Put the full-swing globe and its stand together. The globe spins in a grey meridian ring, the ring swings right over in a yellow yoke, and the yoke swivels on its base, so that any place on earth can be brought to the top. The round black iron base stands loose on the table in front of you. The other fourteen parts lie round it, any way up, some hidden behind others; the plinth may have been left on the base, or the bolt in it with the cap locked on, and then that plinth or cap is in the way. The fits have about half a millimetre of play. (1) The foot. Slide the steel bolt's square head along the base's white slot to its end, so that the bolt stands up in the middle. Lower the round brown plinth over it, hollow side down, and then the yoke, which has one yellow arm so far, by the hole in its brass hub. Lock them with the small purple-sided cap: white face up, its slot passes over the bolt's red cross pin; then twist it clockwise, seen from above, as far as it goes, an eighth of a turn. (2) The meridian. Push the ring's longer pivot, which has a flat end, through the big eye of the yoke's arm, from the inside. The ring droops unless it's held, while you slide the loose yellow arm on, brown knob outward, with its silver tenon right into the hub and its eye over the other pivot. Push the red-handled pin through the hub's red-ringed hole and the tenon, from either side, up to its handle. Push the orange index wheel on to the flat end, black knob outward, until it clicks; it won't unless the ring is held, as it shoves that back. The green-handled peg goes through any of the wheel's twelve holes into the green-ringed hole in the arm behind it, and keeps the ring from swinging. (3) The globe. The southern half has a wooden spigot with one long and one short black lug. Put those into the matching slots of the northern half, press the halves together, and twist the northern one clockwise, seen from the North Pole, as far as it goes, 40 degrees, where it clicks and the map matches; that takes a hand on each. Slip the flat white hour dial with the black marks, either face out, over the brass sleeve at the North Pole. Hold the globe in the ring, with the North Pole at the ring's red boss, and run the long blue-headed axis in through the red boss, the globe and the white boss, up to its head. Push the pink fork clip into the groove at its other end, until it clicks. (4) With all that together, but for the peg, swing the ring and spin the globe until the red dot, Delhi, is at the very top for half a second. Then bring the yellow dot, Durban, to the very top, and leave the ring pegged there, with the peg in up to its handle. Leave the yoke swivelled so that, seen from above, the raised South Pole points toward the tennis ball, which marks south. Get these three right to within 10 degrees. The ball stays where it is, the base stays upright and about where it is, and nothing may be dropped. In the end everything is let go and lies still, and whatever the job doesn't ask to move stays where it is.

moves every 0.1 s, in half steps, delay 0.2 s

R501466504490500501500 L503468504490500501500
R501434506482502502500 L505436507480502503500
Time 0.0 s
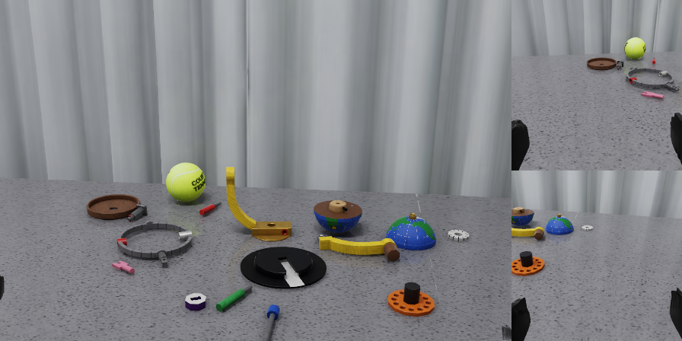C519 R570582372511513599599492490100 L421579391517507598598502483100

R502392514476504503500 L510396513472502504500
R501362520476504503500 L510364517474504504500
R488362528476496501500 L523368519474510504500
R474372532474488502500 L537380519474516502500
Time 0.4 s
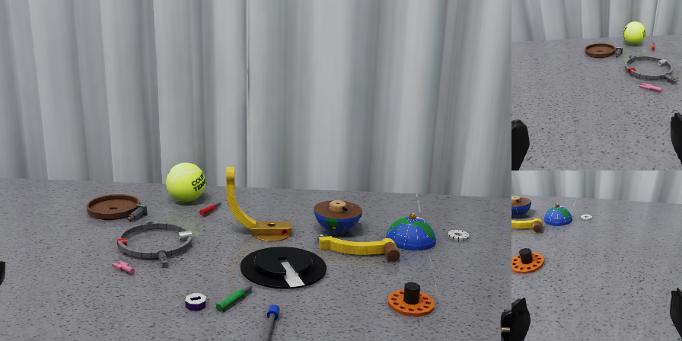C519 R570576372511527596599493490100 L422573392518522596598502481100

R450396529478476501500 L558402510476526501500
R429414526482466502500 L575416502480536503500
R416430520486462502500 L583430491484540502500
R415434514488462502500 L585436486488540500500
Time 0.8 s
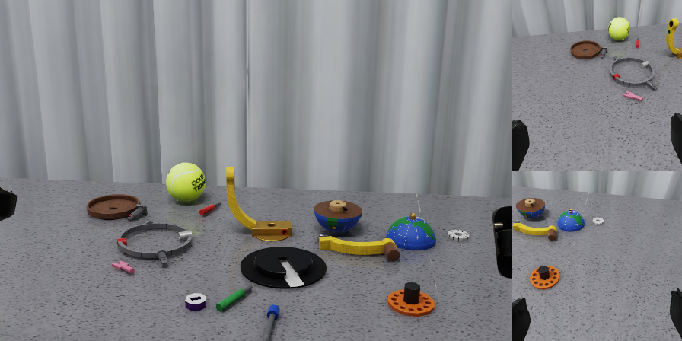C519 R566559377503542591600493500100 L428557395525538589596502472100

R441444508494474501500 L565446485494530497500
R452448505496480499500 L556448484494526499500
R456450504496482499500 L552450485494524499500
R458450502498482498500 L550450485496522499500
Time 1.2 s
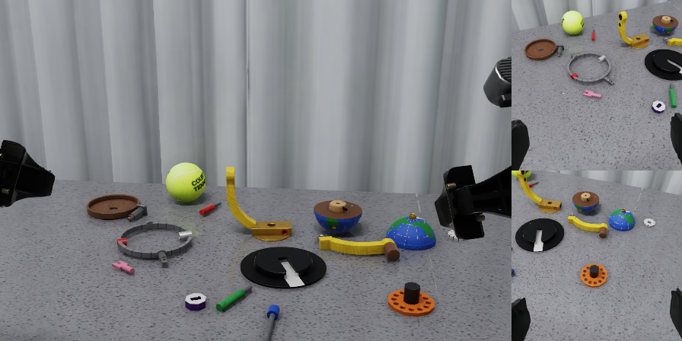C519 R553554379484550585598496522100 L439551393540547578589501454100

R466452503500484498500 L541452486497518496500
R464446505496486499500 L541446488494516499500
R459436510492482497500 L547438491488518504500
R469444506496488499500 L537446491492514501500
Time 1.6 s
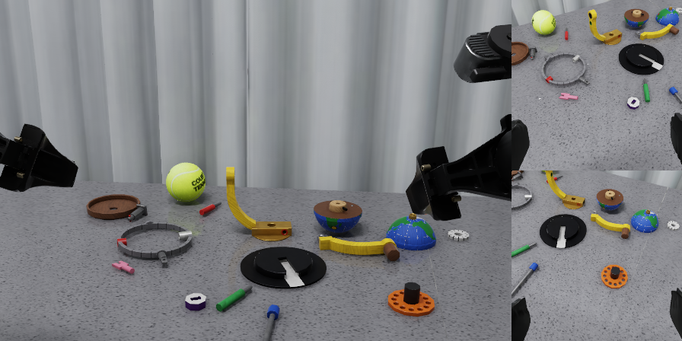C519 R546550380476555580595496531100 L446548392548552571582501443100

R484458502502492498500 L519460493498506498500
R496470499 L505472493
R502470498 L501472494503500494500
R504468497506500501500 L501468494503500494500
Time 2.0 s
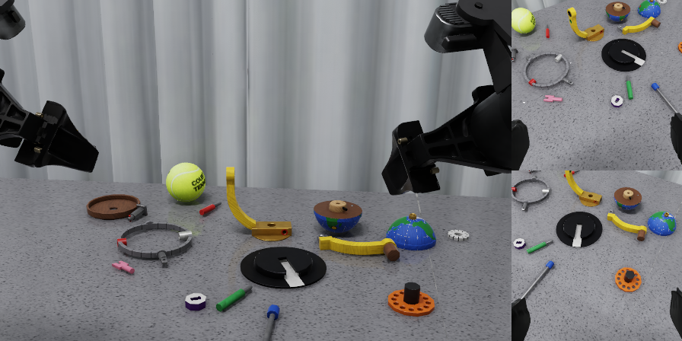C519 R541547381471560575592497538100 L451544392551558564578500438100

R504468497506500501500 L503470494503500494500
R502474500 L503476495503500494500
R502486500 L501486496
R502494500 L500492498
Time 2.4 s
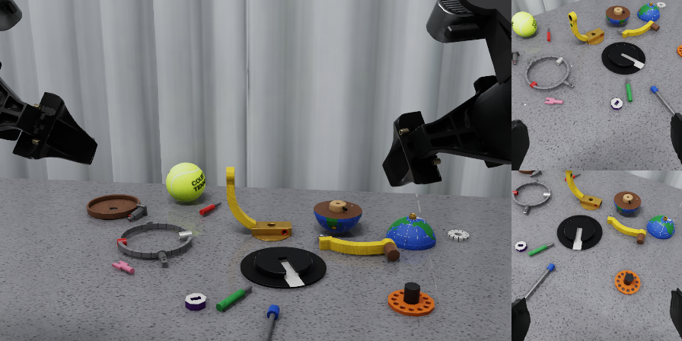C519 R541544381471559575592496538100 L451542391551556565579500438100

L500496500
hold
hold
hold
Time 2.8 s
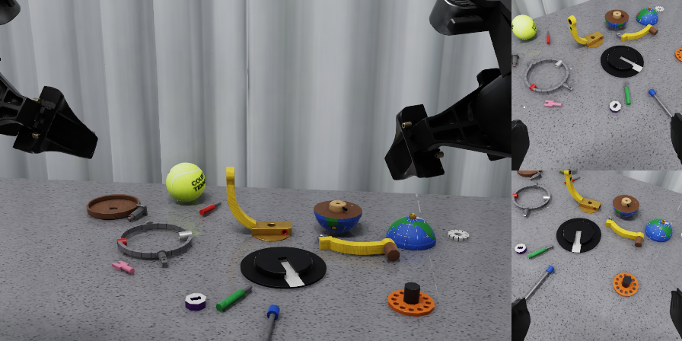C519 R541543381471558576592496538100 L451541391552556565579499438100

L498508529492488503500
L498516559484476504500
L495512551486478504500
L490518560486474504500
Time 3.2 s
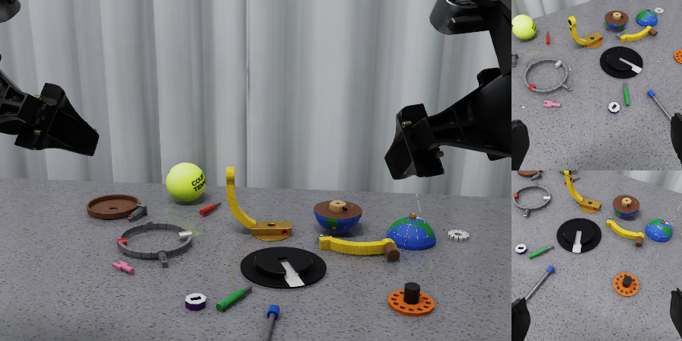C519 R541543381471558576592496538100 L451541393550557565580497440100

L487522568487470506500
L488514556491474505500
L484516561491470505500
L481518567491466505500
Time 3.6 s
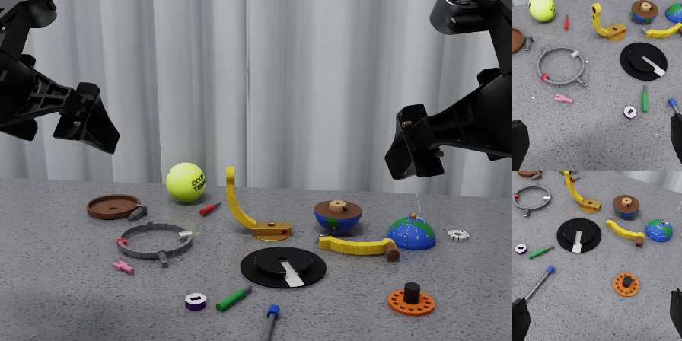C519 R541543381471558576592496538100 L452545403540565565588494452100

L482516557493470505500
L478518562495468507500
L477518568495466509500
L476514558497468508500
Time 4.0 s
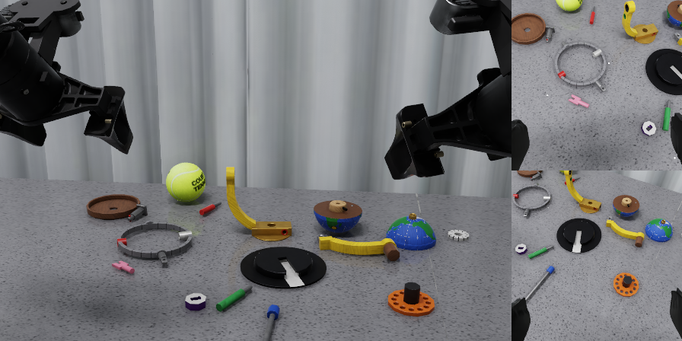C519 R541543381471558576592496538100 L452549414528570566594493467100

L474516560499468508500
L471518565501464508500
L470512559501468510500
L468514561503466510500
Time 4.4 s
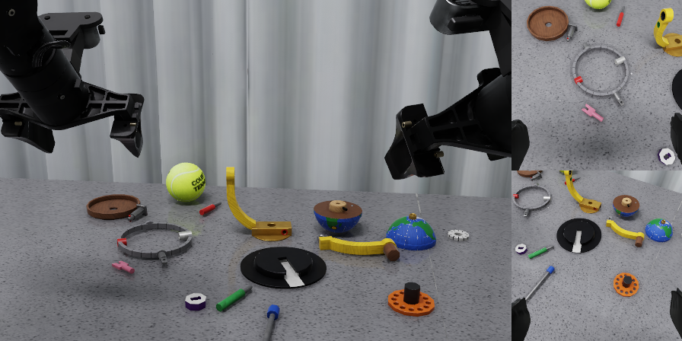C519 R541543381471558576592496538100 L452554425516573566598494483100

L465514565506464511500
L464510558508466511500
L462510560510466511500
L460510562512464513500
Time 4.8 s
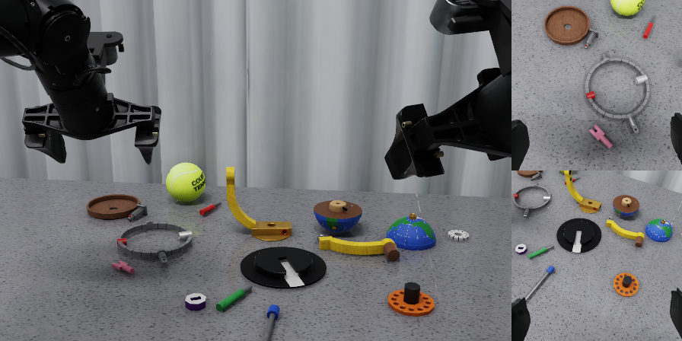C519 R541543381471558576592496538100 L452560436503575566600496500100

L460504560512464513500
L458506560514464514500
L456504561518464514500
L454502559520464515500
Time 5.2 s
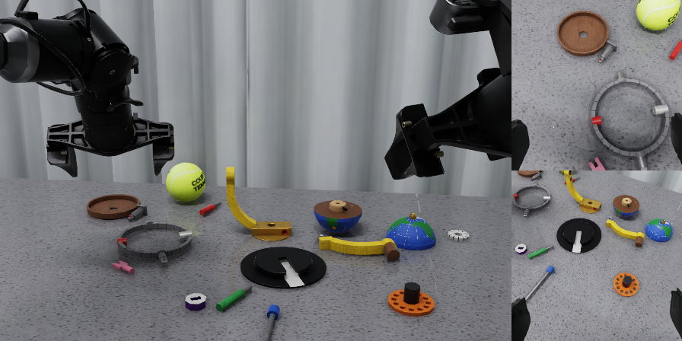C519 R541543381471558576592496538100 L453569448490574567599499516100

L454500559522466515500
L454496561524466515500
L451490557524466515500
L451490557528468516500
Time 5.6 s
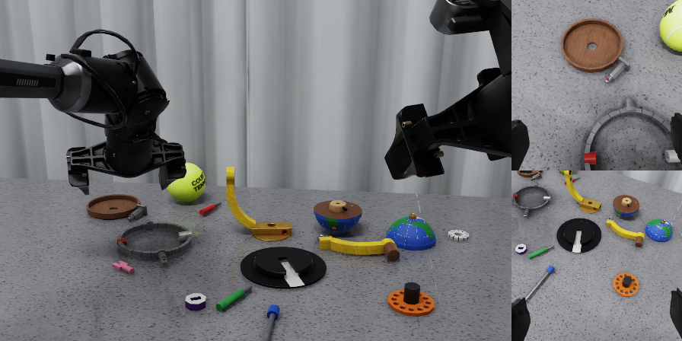C519 R541543381471558576592496538100 L452579459478571567595500531100

L449488555530468516500
L450476547528472516500
L449466543528476516500
L451456539528478516500
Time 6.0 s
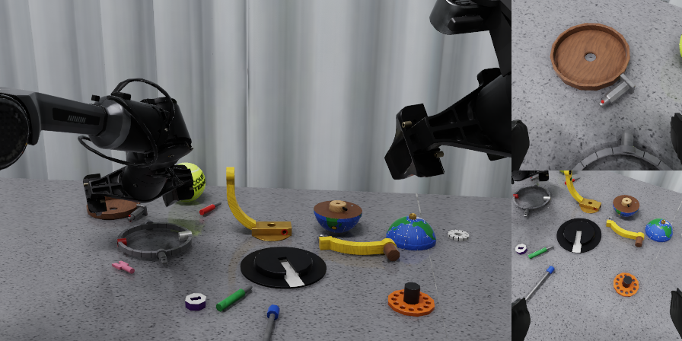C519 R541543381471558576592496538100 L452591470468565569591500542100

L451440525526482515500
L450434521524484515500
L452430521524486515500
L454424514522486515500
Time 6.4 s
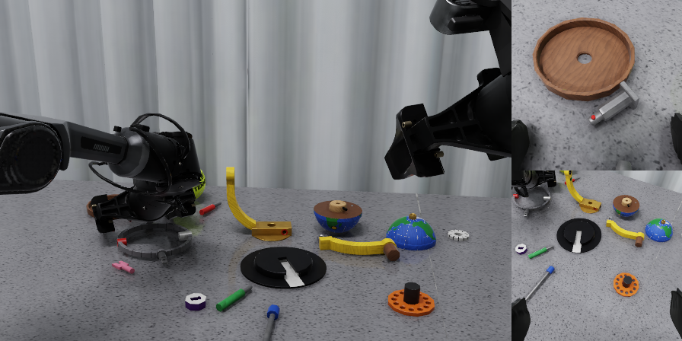C519 R541543381471558576592496538100 L451599476463561570588498548100

L453430512520486513500
L455436510518486514500
L453440509518486512500
L454440502516488512500
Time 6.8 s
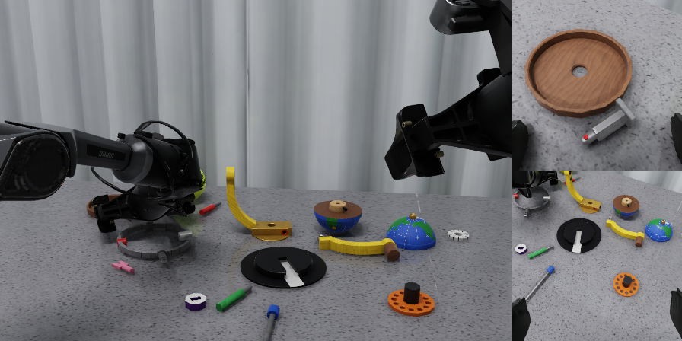C519 R541543381471558576592496538100 L450599480461557572587497549100

L454442500514488512500
L452446503514488512500
L450450505514486512500
L450452507514486510500
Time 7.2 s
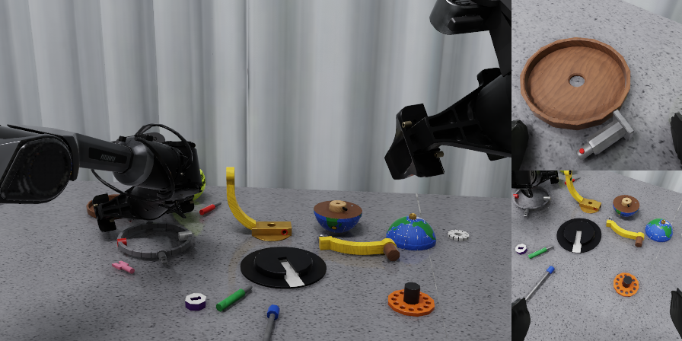C519 R541543381471558576592496538100 L450599482461555574587496549100

L452454503512486511500
L453454496509488509500
L455454492509488509500
L456454490510488511500
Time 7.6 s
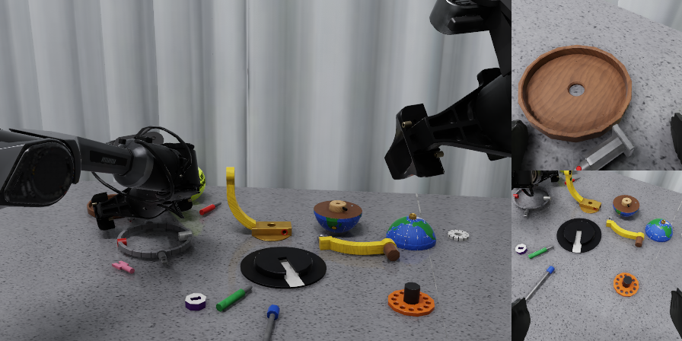C519 R541543381471558576592496538100 L449599484460554574587496550100

L454454490508486511500
L454454490508486511500
L460456489507488509500
L466458489507490509500
L479460493507492507500
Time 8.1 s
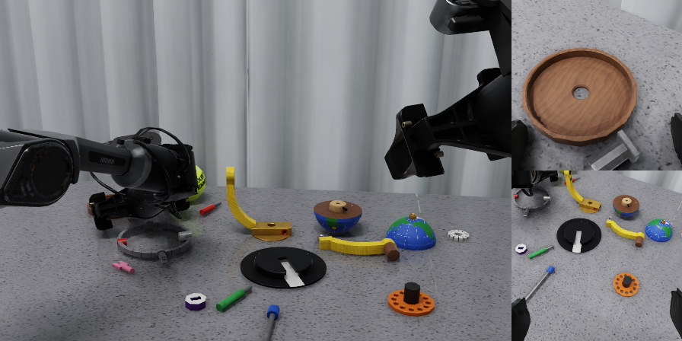C519 R541543381471558576592496538100 L447599485459553574586496551100

L492462499507498505500
L500466502505500503500
L505476503
L505486503
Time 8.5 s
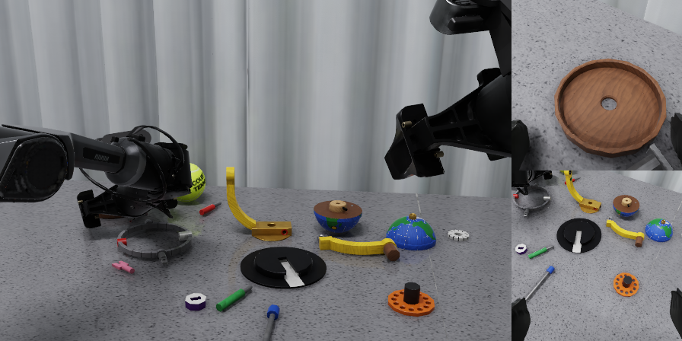C519 R541543381471558576592496538100 L443597483454551573584498555100

L504494501
L504498501
L504500501
L504500501
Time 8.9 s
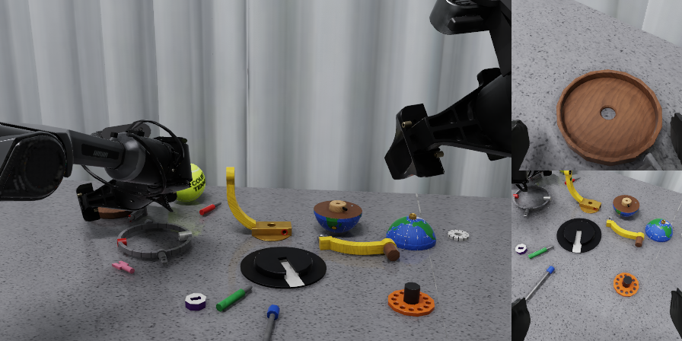C519 R541543381471558576592496538100 L442595483453550573584498555100

L504500499
L504502499
L504502499
hold
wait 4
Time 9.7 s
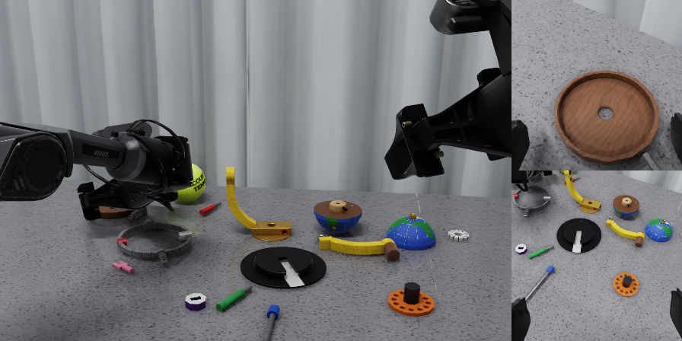C519 R541543381471558576592496538100 L443594484453549573584498555100

L497508510
L495514521502498500500
L495516519
L488520518
L484516518
L484512518
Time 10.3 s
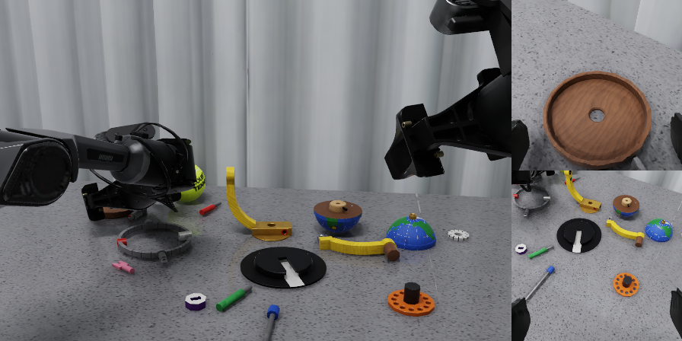C519 R541543381471558576592496538100 L444595486454549574584497554100

L484510518
L486510518
L490510516
L490510516
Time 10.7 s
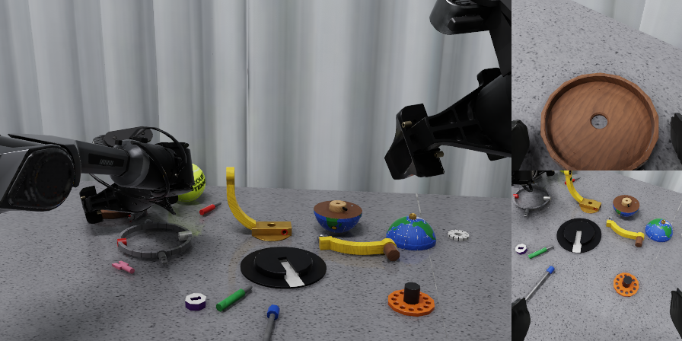C519 R541543381471558576592496538100 L442597487453549573583498556100

L488510516
L490508514
L493506511
L495504509
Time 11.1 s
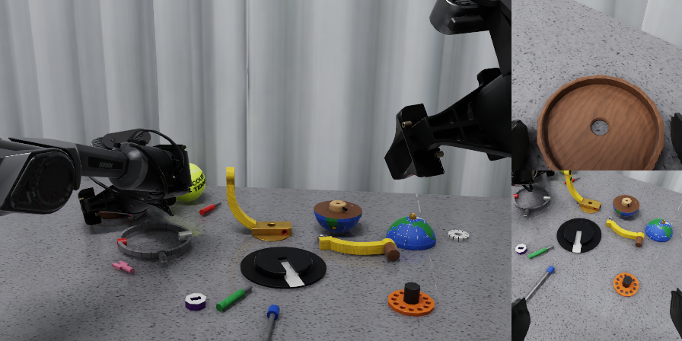C519 R541543381471558576592496538100 L441598489452549573583498556100

L497502506
L497502506
L497502506500500500493
L497502505500500500493
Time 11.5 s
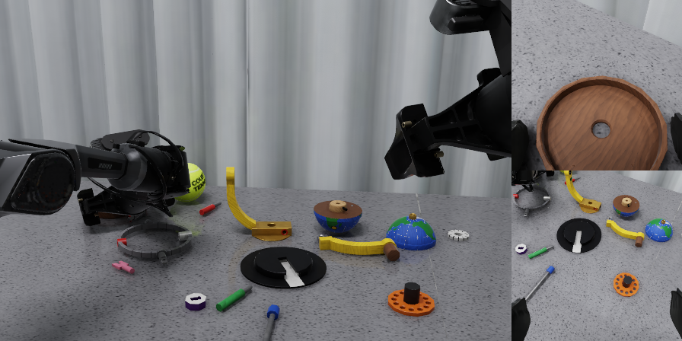C519 R541543381471558576592496538100 L441599489452549573583498556100

L496502503
hold
hold
hold
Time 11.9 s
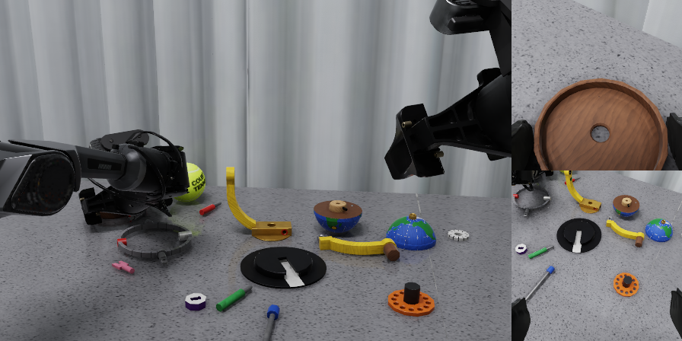C519 R541543381471558576592496538100 L440599490453549573583498555094

L502500500500500500488
L500500500500500500488
L502500500500500500494
L500500500500500500495
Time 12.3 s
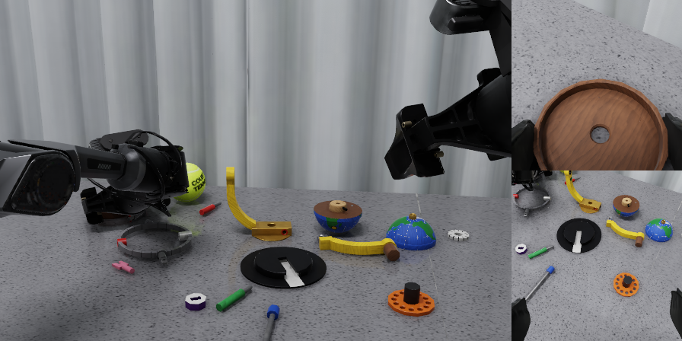C519 R541543381471558576592496538100 L440599490453549573583498555087

L500500500500500500495
L500500500500500500460
hold
hold
hold
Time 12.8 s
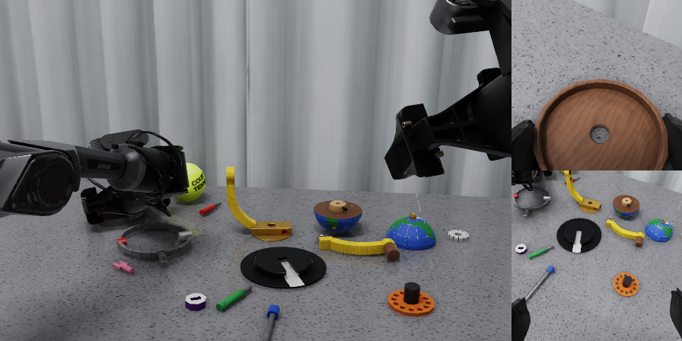C519 R541543381471558576592496538100 L440599490453549573583498555087

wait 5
R478500505494500515500 L500486500
R455502512486502528500 L500474498
R442500516479502541500 L501462496
R434498519478504545500 L501456494499498496490
R434494519476502548500 L500452488501496490490
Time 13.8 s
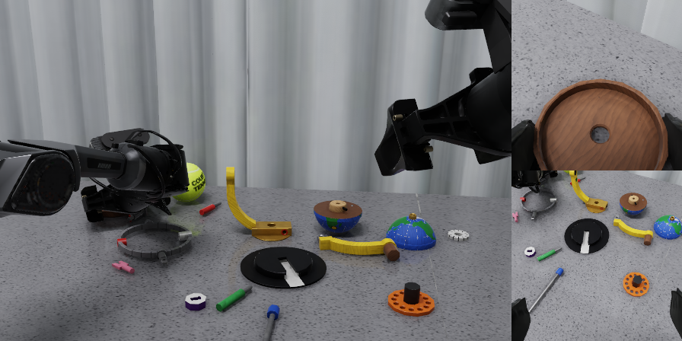C519 R538544382467559573593505537100 L440598490453549574584499554087

R436492519476504548500 L502452484498494486490
R438488517476504548500 L514462470496494474490
R440486518476506548500 L526470456493494463490
R444484518476508548500 L537480446492494455490
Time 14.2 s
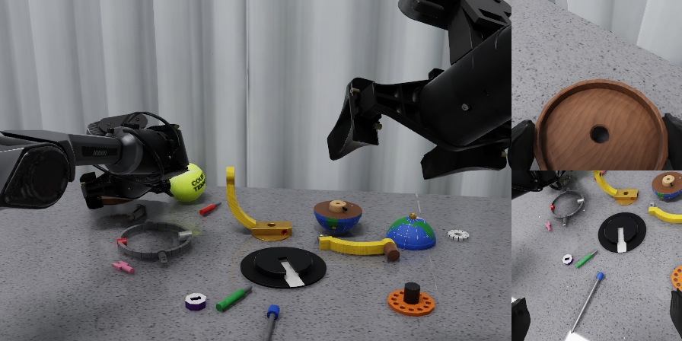C519 R527545385455561565589532532100 L441592489454551573583496555087

R444482518476508548500 L546490441489496453490
R446478520474508548500 L554498438489498451490
R448476519474508548500 L560500437489498449490
R452476519474508548500 L564496435489496447490
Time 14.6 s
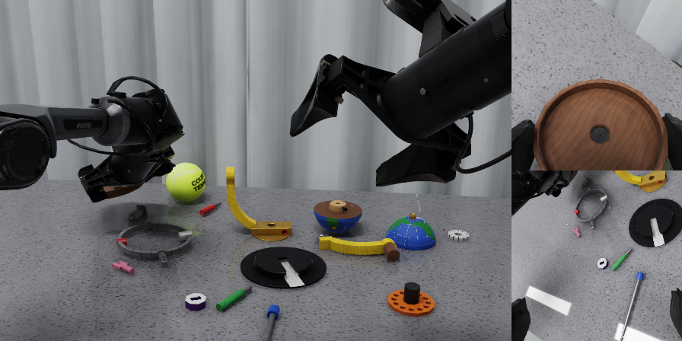C519 R518545389444558559580556521100 L445587482464563569578480559087

R452474519474510548500 L570492436490498445490
R454472520474510548500 L574490435490498445490
R454470520472510548500 L578490437490498443490
R449472525474508548500 L580486436490498443490
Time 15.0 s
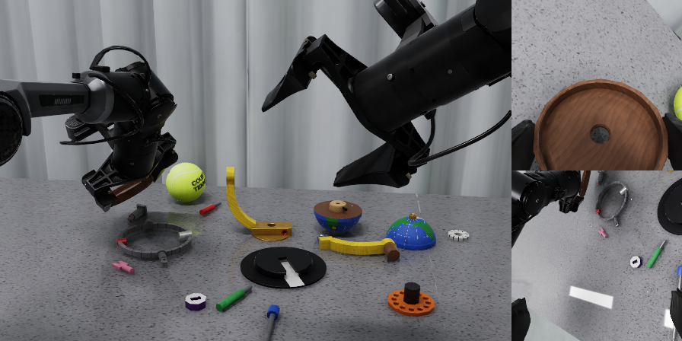C519 R510543394435553555566575506100 L451585471477575563568466565087

R446476530474508546500 L584484436490500443490
R445484528481506537500 L586482434490500441490
R444488522486504530500 L586480434490498441490
R458484502493500519500 L571488456492498455490
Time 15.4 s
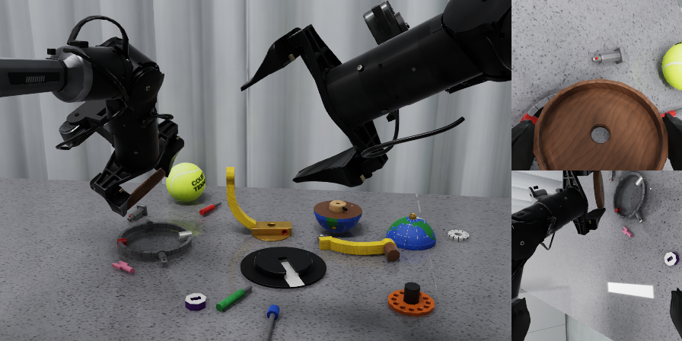C519 R502543402429546553549587489100 L459580460495582558556455569087

R476476487498498514500 L571484458492498455490
R487470480501496510500 L576482449491498451490
R491470477503494510500 L567488458492500457490
R491470475503494510500 L573480456491498453490
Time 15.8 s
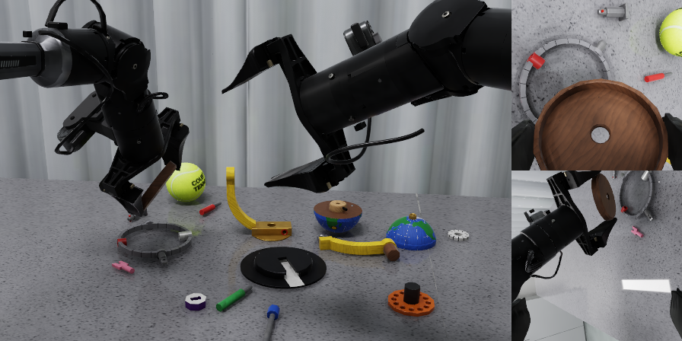C519 R497545407428544553542589483100 L465576451509584554545448573087

R492472475503494508500 L576474451489498449490
R495476478503496506500 L569480462492498455490
R497482480 L573474458489496451490
R498488484 L576468451489496447490
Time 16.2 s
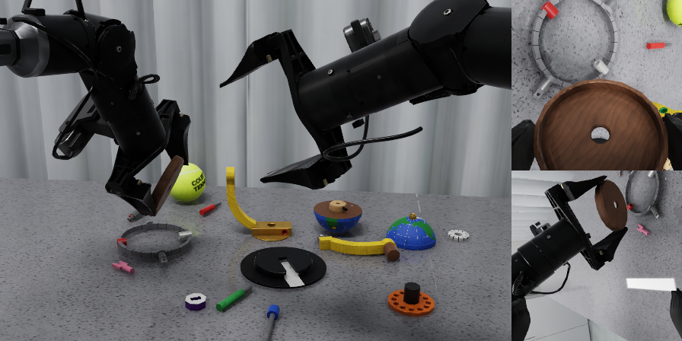C519 R496544406427542553540590484100 L470572442522584550535445576087

R499496490 L569474462489496453490
R499504494 L573468458489496449490
R500506498 L574464451486494445490
R500506498 L568470462487494451490
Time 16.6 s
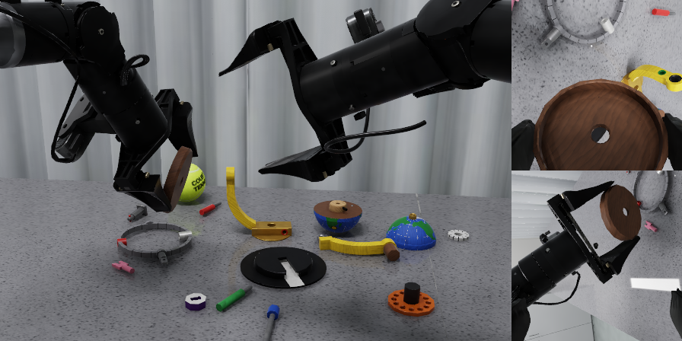C519 R496541404425540553539591486100 L475567435534582547525444579087

L569462458485494448490
L570456454482492444490
L564464465485492450490
L564458463483492448490
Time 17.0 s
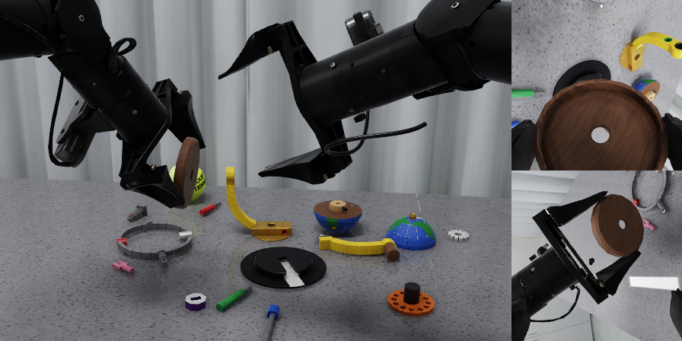C519 R496542404425541553539591485100 L479561426546577543514445582087

L565452457480492444490
L560458466481492450490
L556456470481492450490
L553458475481492452490
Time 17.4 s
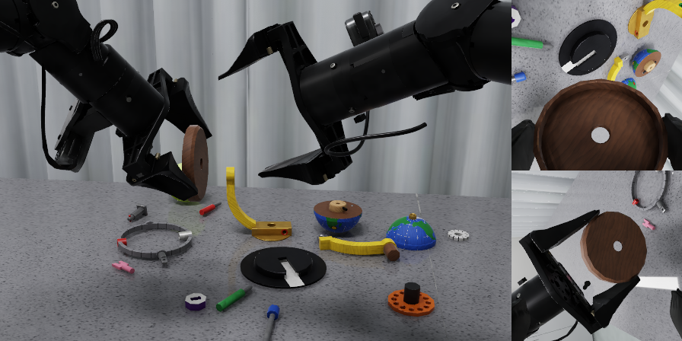C519 R496542404425541553539591485100 L483555418558571540504449586087

L553460477481490452490
L550464483482490456490
L547468489482490460490
L546470494483492462490
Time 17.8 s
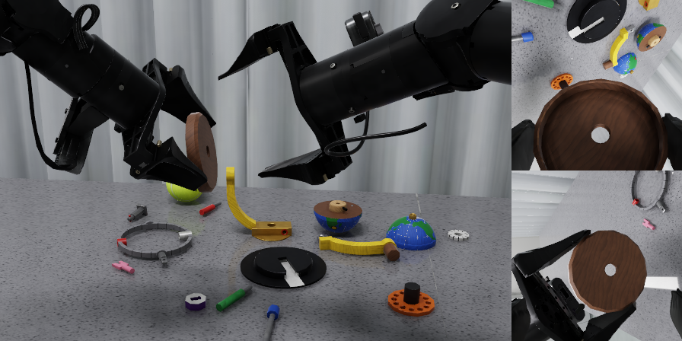C519 R496542404425541553539591485100 L485550411566565537497452588087

L544472496483492464490
L542474498483492464490
L542476500483492466490
L541476502483492466490
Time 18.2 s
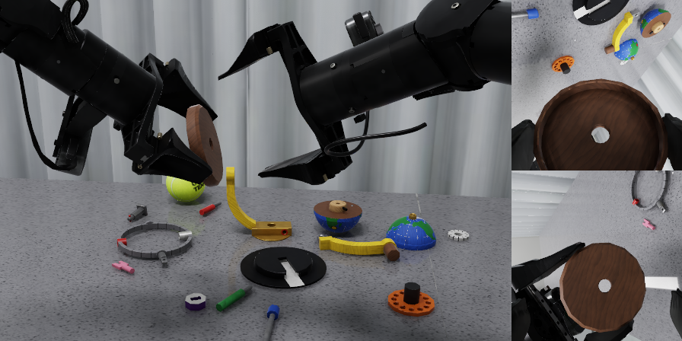C519 R496542404425541553539591485100 L486547408571561536493455589087

L541474502483492466490
L539478507483492468490
L538482513484492472490
L539484517486492474490
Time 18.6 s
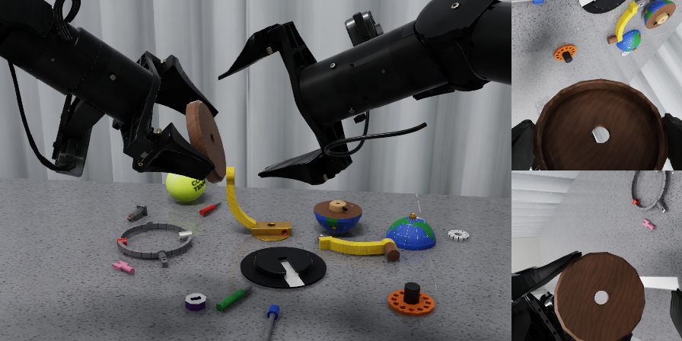C519 R496542404425541553539591485100 L487546406573558535491457590087

L537486517487492476490
L537486517487492476490
L537486517487492476490
L534488513487492478490
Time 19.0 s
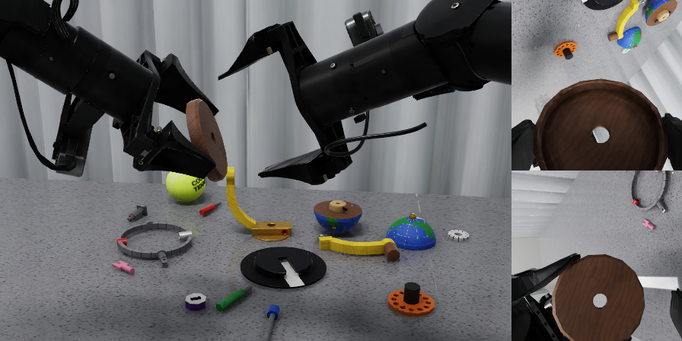C519 R496542404425541553539591485100 L487545405574557535490458590087

L527488508487494480490
L520488501490496485490
L512490496492500489490
L507492495495500493490
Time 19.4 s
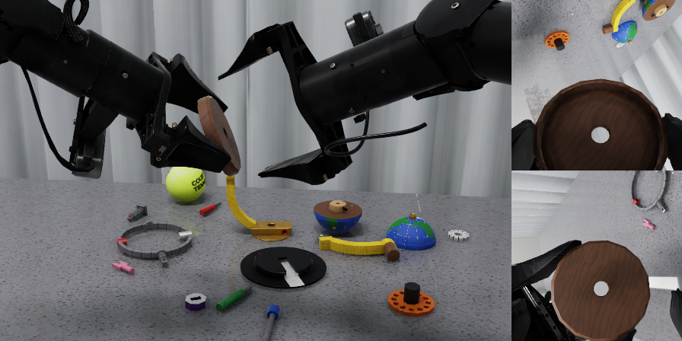C519 R496542404425541553539591485100 L491544408577553536484462591087

L504494497
hold
hold
hold
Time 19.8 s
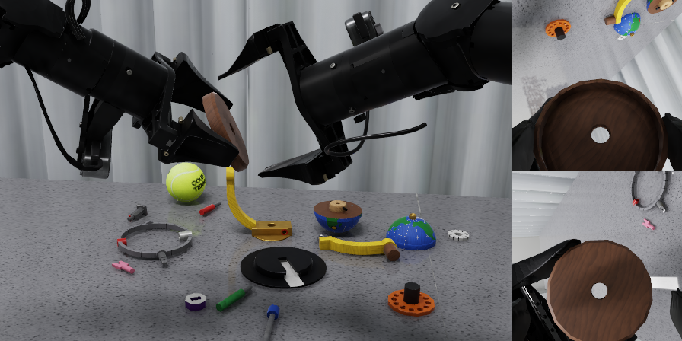C519 R496542404425541553539591485100 L492543407579551535482465592087

R493504507
R487510512
R486510514
R487512520
R485514522
R487512522
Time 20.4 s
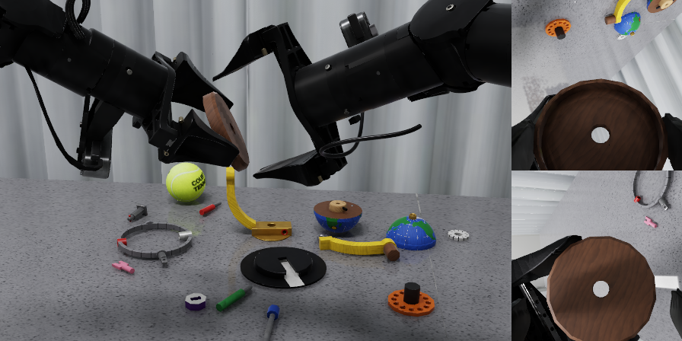C519 R495542404425541552539591486100 L492543407579551535482465592087

R487508520
R487506520
R488502518
R494500515
